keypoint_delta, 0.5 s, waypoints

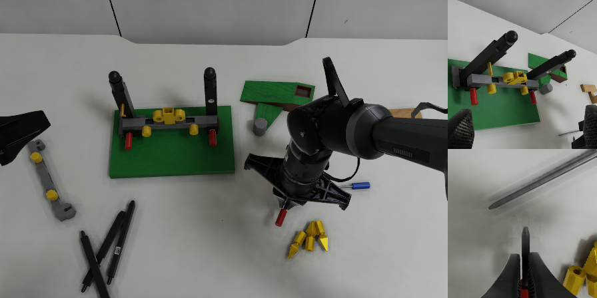R 107 656 248, -5 100 -8, 91 1 -42, 4. L -249 449 265, 55 44 71, 73 -66 -16, 69. Camera 700, 0 89 47, 100 0 0

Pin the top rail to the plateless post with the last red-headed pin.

R447522552512500492508500512 L500500500504497499497503501
